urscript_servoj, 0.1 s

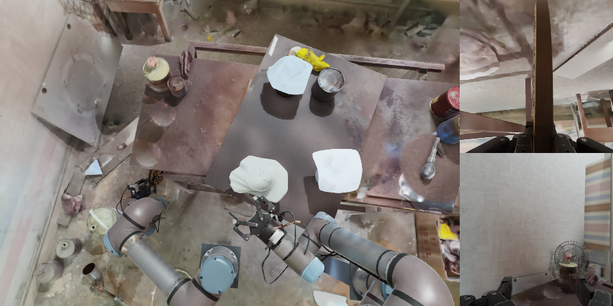R joints 146 -70 132 121 -93 -179, 235 258 1128, 60 80 -7, 80 -60 0, 76. L joints 149 22 62 -206 -149 59, 387 756 377, 88 -22 -42, 27 96 6, 19. Camera 172 278 2103, 23 2 -97, 9 -100 0
servoj([2.5506, -1.2287, 2.3103, 2.1198, -1.6232, -3.1255]) # right
rq_move(33) # right
servoj([2.5985, 0.3880, 1.0873, -3.6014, -2.6064, 1.0294]) # left
rq_move(199) # left

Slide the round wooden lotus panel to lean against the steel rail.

rq_move(34) # right
servoj([2.4887, 0.4027, 1.0285, -3.7964, -2.6077, 0.7790]) # left
rq_move(254) # left
